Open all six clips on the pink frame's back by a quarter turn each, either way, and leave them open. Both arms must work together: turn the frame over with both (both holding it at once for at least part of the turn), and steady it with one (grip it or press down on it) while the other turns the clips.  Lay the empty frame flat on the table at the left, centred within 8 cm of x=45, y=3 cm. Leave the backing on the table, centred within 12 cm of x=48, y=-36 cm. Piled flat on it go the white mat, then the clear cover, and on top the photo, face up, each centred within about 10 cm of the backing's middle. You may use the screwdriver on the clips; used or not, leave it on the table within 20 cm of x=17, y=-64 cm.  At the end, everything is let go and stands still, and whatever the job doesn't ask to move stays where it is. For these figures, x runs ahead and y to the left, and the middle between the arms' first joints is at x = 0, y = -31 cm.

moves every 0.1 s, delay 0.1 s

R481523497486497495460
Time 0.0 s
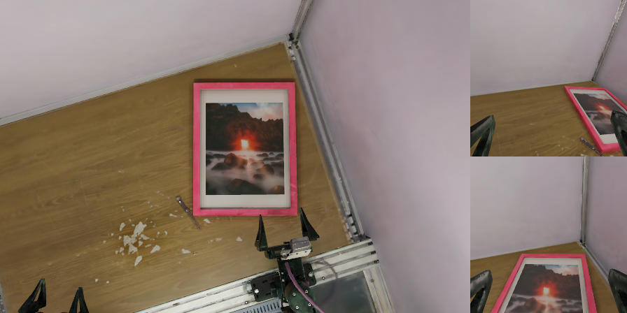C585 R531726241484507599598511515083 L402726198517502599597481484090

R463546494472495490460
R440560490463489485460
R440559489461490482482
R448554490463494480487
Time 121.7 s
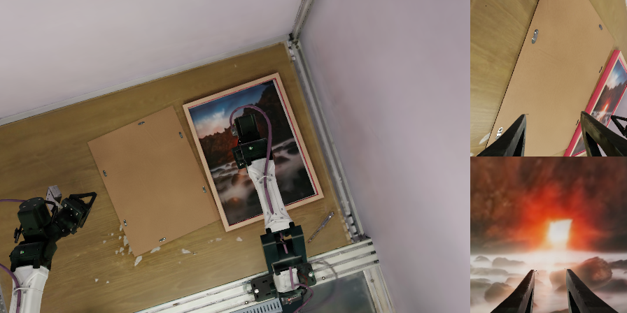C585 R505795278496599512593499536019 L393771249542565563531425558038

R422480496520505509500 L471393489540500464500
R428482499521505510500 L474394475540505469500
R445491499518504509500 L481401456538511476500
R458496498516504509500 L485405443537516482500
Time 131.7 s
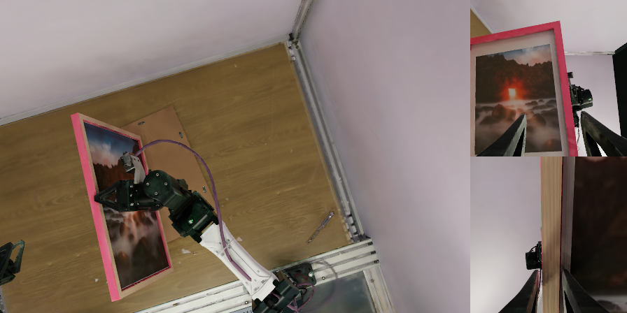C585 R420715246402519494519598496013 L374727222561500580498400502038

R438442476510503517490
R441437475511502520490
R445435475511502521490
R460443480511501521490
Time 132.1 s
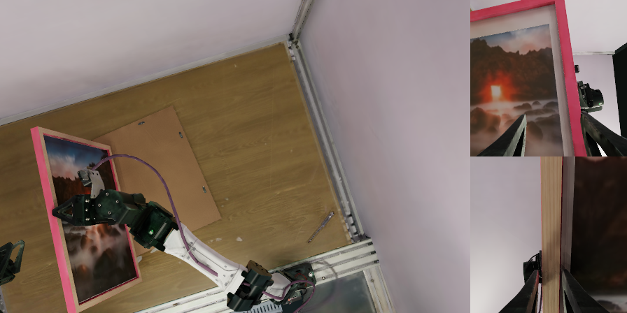C585 R397715238401516494516599497013 L374727222561500580498400502038

R475450486511501520490
R494463494509502517490
R503468499509502516490
R507473501509502516490
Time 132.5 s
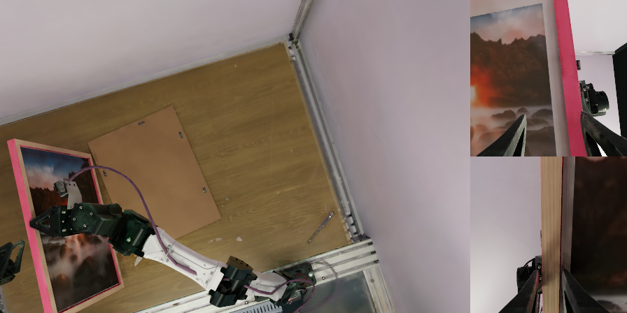C585 R388721234401516493516599497013 L374727222561500580498400502038

R508477501508501514490
R510478500506501511490
R511484500503501507490
R511492500501501503490
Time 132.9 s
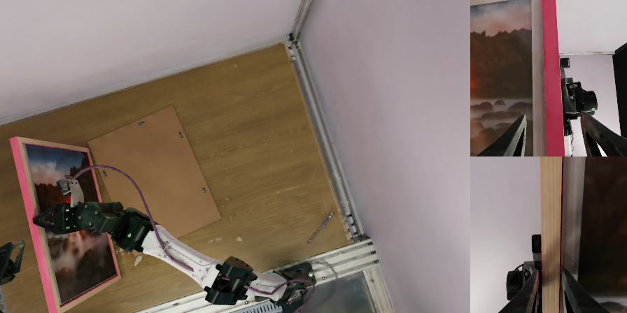C585 R386725235401511494511599502013 L374727222561500580498400502038

R509500501498501500490
R509498500
R509497500
R509497500
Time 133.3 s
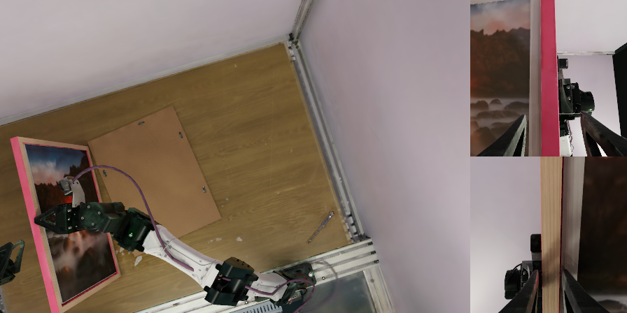C585 R387726235401510494510599503013 L374727222561500580498400502038

R509497501
R508497501498501499490
R507497500
R507497499
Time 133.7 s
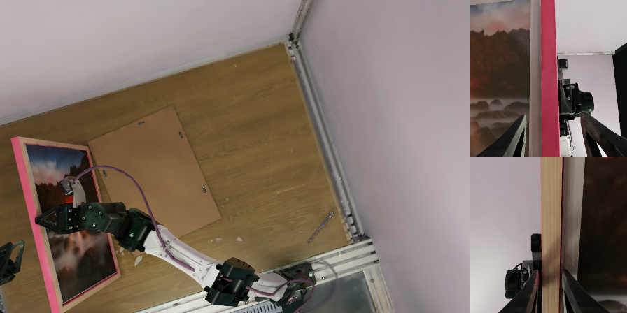C585 R387726235401510494509600503013 L374727222561500580498400502038

R507497500
R507497500
R506497500498501498490
R506497500
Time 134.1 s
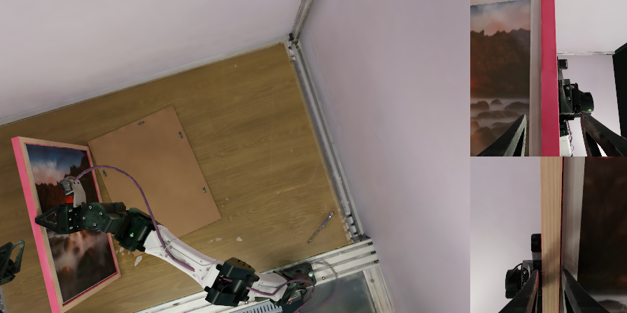C585 R387726235401510494509600503013 L374727222561500580498400502038

R506497500
R507497500498501498490
R507497500498501498490
R506497500
R506497500
R506497500
R506497500
R506497499
R506497499
R505497499
R504497499
R504497499
R504497499
R504497499
R504499499 L510500506501503500500
R504501499 L519500512502505499500
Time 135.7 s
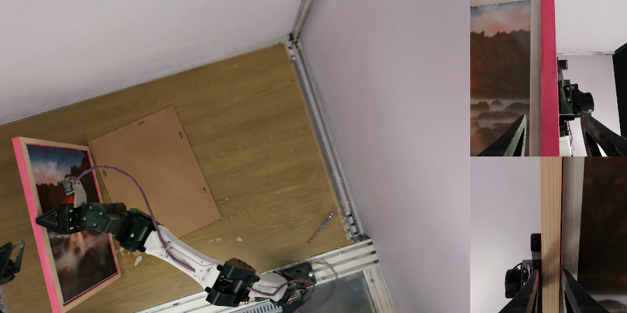C585 R387726235401510494510599502013 L374727222561500579498400502038

R504501499 L526503517502506498500
R503501500 L526506518501505497500
R502501500 L519506515500502497500
R502501500 L513505513
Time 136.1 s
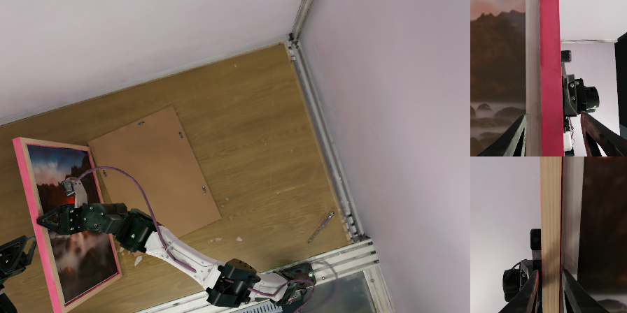C585 R388726235401510494510599503013 L384728227569498572497400501038

R502500500 L509503511500497498500
R502500500 L507503510500496499500
R502500499 L507503509500497499500
R502500499 L507504508500497499500
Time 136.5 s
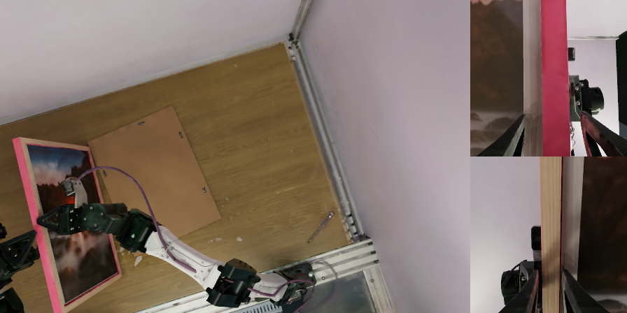C585 R388726235401510494510599503013 L388728229570498572496400501038

R502500500 L505504506
R502501500 L504504504
L504504502
L504504501
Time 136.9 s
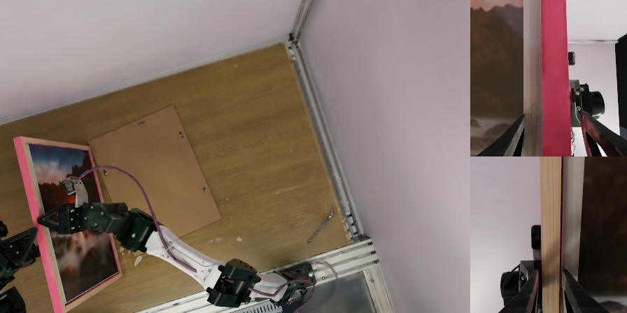C585 R388726235401511495511599502013 L388728231568498573496400500038

L504504501
L504504501
L504504501
L503504501
L503504501
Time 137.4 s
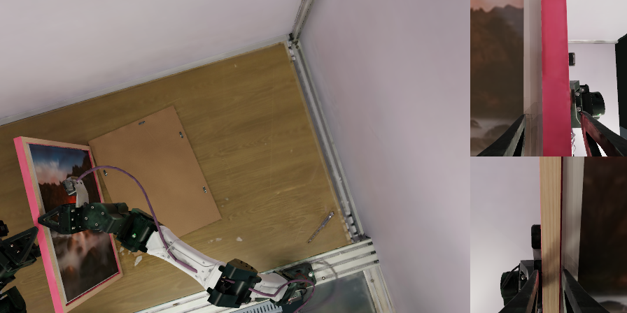C585 R389726235401511495511599502013 L388728231567498574496400500038

L502503500
L502502499
L502502499
L502502499
L502502499
L502502499
L502502499
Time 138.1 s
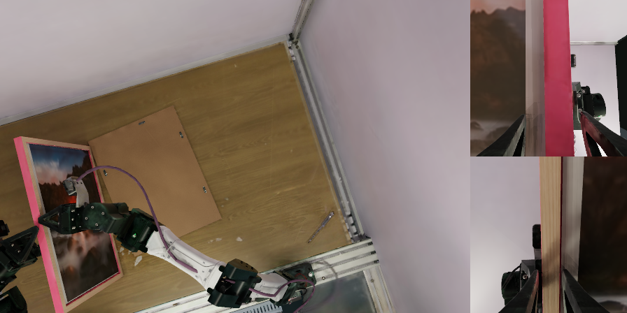C585 R389726235401511495511599502013 L388729231567497574496400500038

L502502499
L502501499
hold
hold
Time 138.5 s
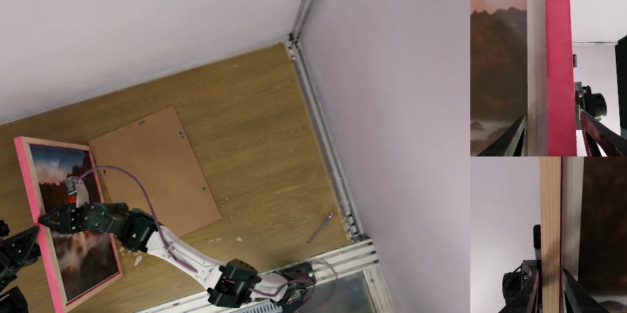C585 R389726235401511495511599502013 L388729231567497574496400500038

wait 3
R500498499499499500514 L500498499499499500462
R500495499500499501511 L499495498499498500462
R510490505502503502509 L499498498498498499477
R519489511509506502500 L498501498497499498479
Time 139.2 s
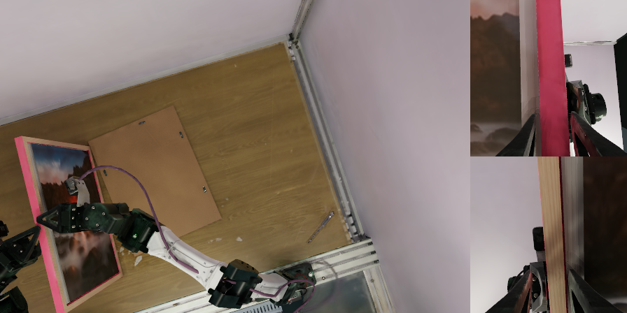C585 R390727236401513496513599491023 L388728231566497575497400498022

R529490494515509503500 L498501498497499498479
R535495473517511501500 L496501498497498499479
R526508475520509499500 L496501498497498499490
R512507482524506500500 L496501498497498499490
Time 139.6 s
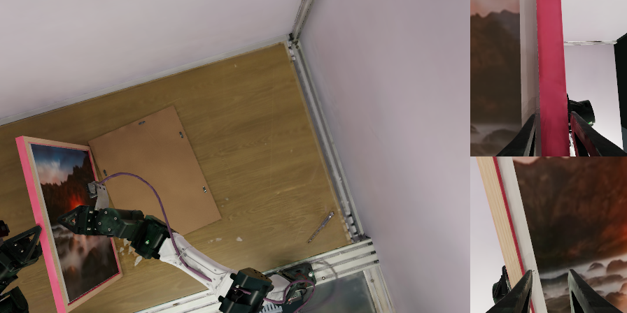C585 R401738231404526505525596484023 L389728231566497575497400498022

R505503497526504500500 L507504503496497499490
R509511509527504496500 L518507507495496499490
R514501511527503495500 L525505509495497502490
R516487509527501494500 L525504509495497505490
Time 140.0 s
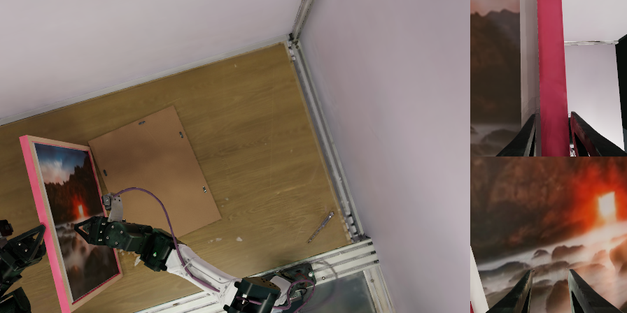C585 R405751230409538513537592487023 L396727233566498575498400499021

R518470508528500495500 L518504507495497506490
R520462509528499495500 L515503507495498507490
R522462511527498496500 L512502506496498505490
R523463513526497497500 L509501505496499504490
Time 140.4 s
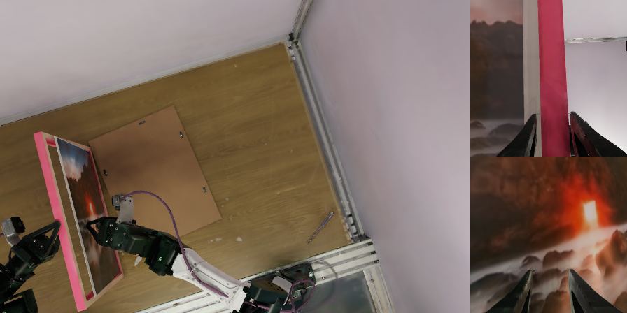C585 R412749230413546519545589492023 L401727234566504575504400501021

R521466513524496500500 L504501503497499502490
R521469514523496501500 L501501502497499501490
R516474512521495503500 L499501501
R511477510520494503500 L498501501
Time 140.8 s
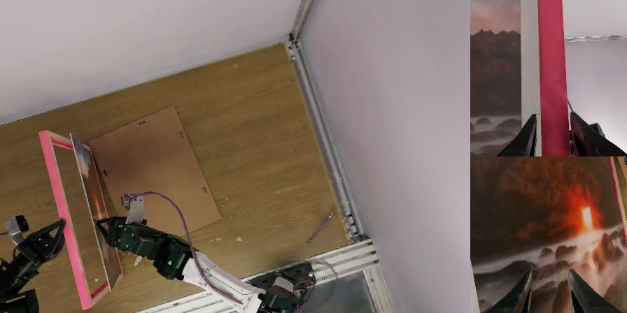C585 R420746233416549523549587495023 L403727235566505575506400502021

R502477508519493504500 L498501501
R497476506519492505500 L498501501
R494474504519492505500 L498501501
R493474504519492505500 L497501501
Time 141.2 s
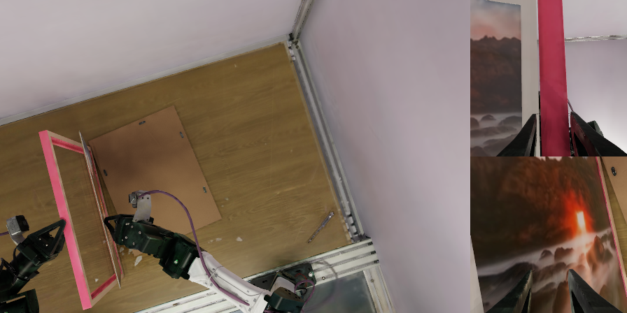C585 R423747234417550524550586495023 L403727235566506575506400502021

R493473504519492506500 L497501501
R493472504519492506500 L497501501
R492472504519492506500 L497501501
R492472504519492506500 L497501501
